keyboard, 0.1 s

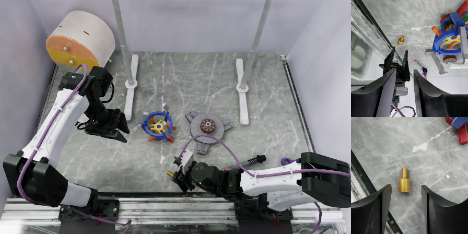R 41 899 292, -72 51 47, 55 0 84, 47. L -143 745 367, 21 97 -7, 22 2 97, 29. Camera 954, 3 86 51, 100 -4 0

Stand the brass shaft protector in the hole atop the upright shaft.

R> f4
